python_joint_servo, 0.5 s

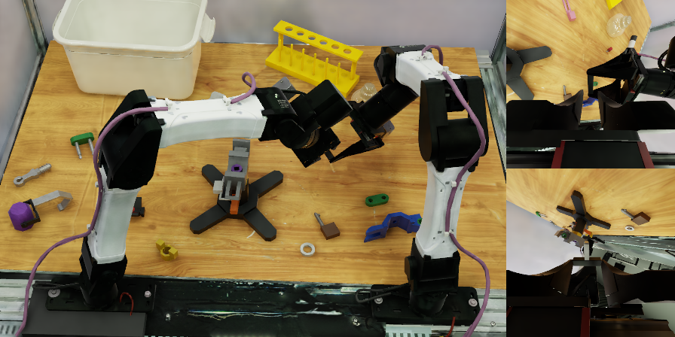R joints 9 105 78 -69 -44 52, 272 -125 158, -16 68 -72, -75 -56 -36, 56. L joints -67 107 92 -42 -32 -89, 248 -110 179, 67 -21 -72, 34 -77 54, 30. Camera -668 0 1199, 64 2 -77, 3 -100 0
right.servo_j([0.149, 1.825, 1.370, -1.206, -0.765, 0.904])
right.gripper.move(0.056)
left.servo_j([-1.162, 1.872, 1.614, -0.732, -0.556, -1.560])
left.gripper.move(0.030)

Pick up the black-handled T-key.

right.gripper.move(0.015)
left.servo_j([-1.140, 1.922, 1.601, -0.654, -0.540, -1.525])
